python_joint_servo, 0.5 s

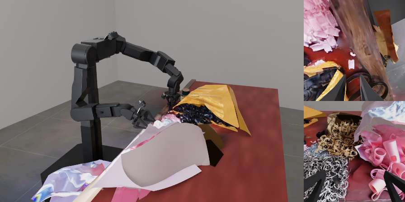R joints 5 4 -2 -106 -4 -1 33, 437 -238 98, 92 -3 -38, -3 -100 0, 100. L joints 63 -33 -83 70 36 -75 -53, 430 211 54, -9 4 -99, -90 43 10, 23. Camera 990 -1728 819, -32 88 -34, 94 34 0
right.servo_j([0.087, 0.078, -0.035, -1.844, -0.073, -0.020, 0.580])
right.gripper.move(0.100)
left.servo_j([1.099, -0.572, -1.448, 1.221, 0.633, -1.301, -0.921])
left.gripper.move(0.023)

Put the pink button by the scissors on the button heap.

right.gripper.move(0.099)
left.servo_j([1.109, -0.550, -1.491, 1.199, 0.584, -1.278, -0.854])
left.gripper.move(0.025)
